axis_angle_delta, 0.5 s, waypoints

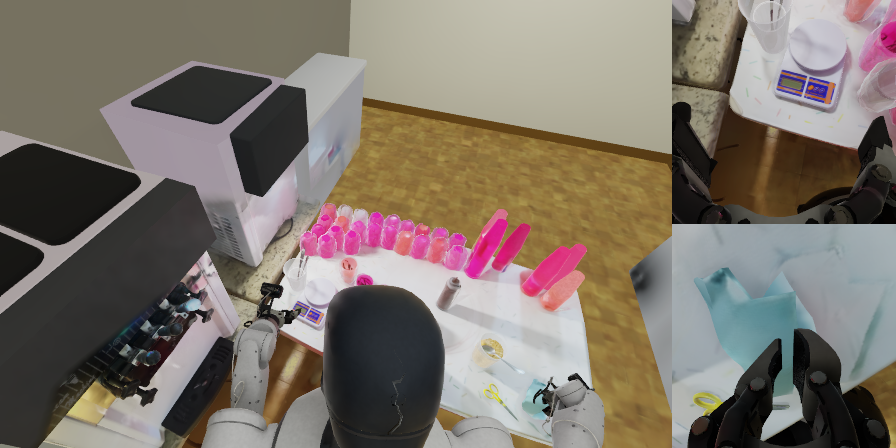R 222 -703 41, 20 -19 -96, -89 -44 -10, 8. L 455 247 271, 80 -12 -59, -16 -99 -1, 121. Camera -77 49 1285, 68 1 -73, 3 -100 1

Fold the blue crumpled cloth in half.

right position: 0.0 -0.3 -0.6; rotation: 0.75 0.63 -0.20 3.6; gripper: 0.0
